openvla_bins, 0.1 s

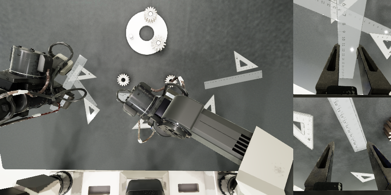R 49 25 513, 0 -13 99, 49 -86 -11, 51. L -259 -29 489, -2 -17 99, 83 55 11, 27. Camera 563, -1 16 -99

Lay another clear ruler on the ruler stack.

146 132 128 129 122 171 170 152 132 128 128 123 156 35
